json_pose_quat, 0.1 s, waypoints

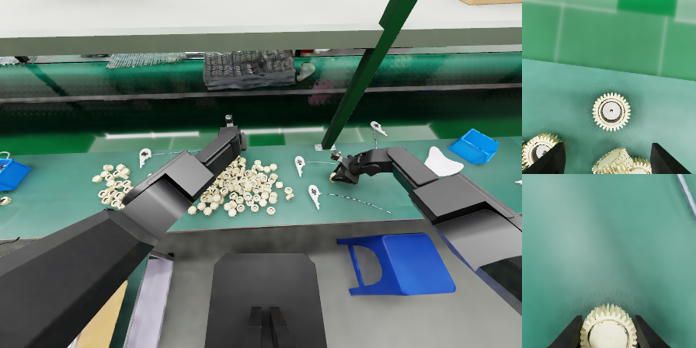R 559 -290 35, 18 38 -91, 91 -42 1, 30. L 684 139 69, 43 7 -90, 17 -99 0, 50. Base. Camera 218 24 645, 50 0 -87, 0 -100 0
{"right": {"position": [0.559, -0.290, 0.035], "rotation": [0.113, -0.823, -0.525, -0.183], "gripper": 0.030}, "left": {"position": [0.684, 0.139, 0.069], "rotation": [0.018, -0.971, -0.084, -0.221], "gripper": 0.050}, "base": [0.000, 0.000, 0.000]}

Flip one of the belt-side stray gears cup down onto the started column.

{"right": {"position": [0.557, -0.289, 0.030], "rotation": [0.110, -0.822, -0.527, -0.183], "gripper": 0.060}, "left": {"position": [0.684, 0.140, 0.069], "rotation": [0.019, -0.972, -0.079, -0.222]}, "base": [0.000, -0.001, 0.000]}
